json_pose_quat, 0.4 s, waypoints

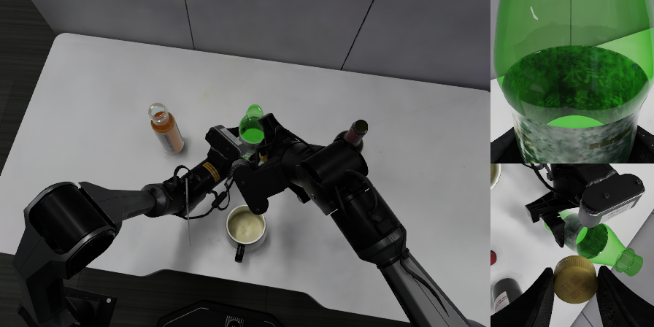R 324 -28 277, 37 31 -88, 66 57 48, 30. L 420 15 105, 78 -54 -31, -57 -82 0, 60. Camera 99 -23 864, 33 6 -94, 17 -98 0
{"right": {"position": [0.324, -0.028, 0.277], "rotation": [0.107, 0.406, 0.879, 0.225], "gripper": 0.030}, "left": {"position": [0.420, 0.015, 0.105], "rotation": [0.173, 0.773, -0.242, 0.561], "gripper": 0.060}}

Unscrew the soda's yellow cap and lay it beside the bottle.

{"right": {"position": [0.323, -0.028, 0.276], "gripper": 0.000}, "left": {"position": [0.419, 0.015, 0.102], "rotation": [0.175, 0.774, -0.244, 0.558], "gripper": 0.099}}
